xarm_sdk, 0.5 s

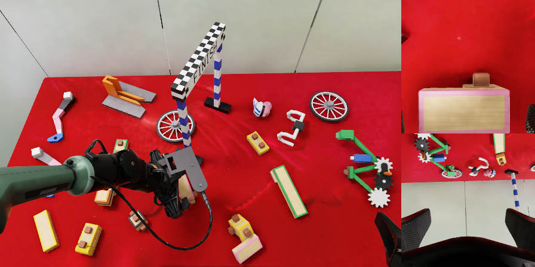R 117 -310 261, 85 7 -52, -4 100 5, 100. L 254 67 52, 13 -35 -93, -93 -36 1, 89. Camera 13 -3 693, 52 3 -85, -1 -100 -4
right.set_servo_cartesian([117.2, -310.4, 260.8, 173.9, 58.7, 177.4])
right.set_gripper_position(850)
left.set_servo_cartesian([253.7, 66.7, 52.3, 179.4, -22.0, -68.7])
left.set_gripper_position(758)

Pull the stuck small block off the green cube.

left.set_servo_cartesian([255.8, 64.0, 53.2, 179.4, -22.6, -69.0])
left.set_gripper_position(412)
